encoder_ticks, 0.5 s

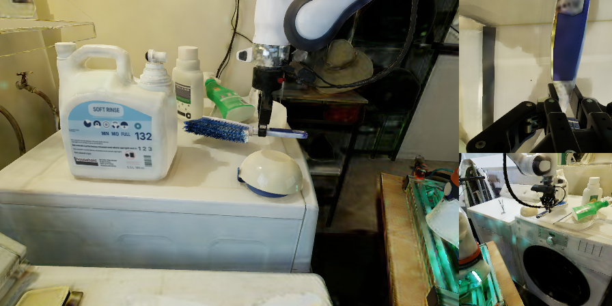R joints 10 1 -3 -128 1 130 -14, 520 72 55, -2 2 -100, -34 94 2, 18. Camera 336 723 339, 34 -81 -47, -91 -41 5
2166,2058,2014,587,2065,3533,1888,18

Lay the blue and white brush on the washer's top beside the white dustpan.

2165,2134,2013,608,2059,3599,1889,0
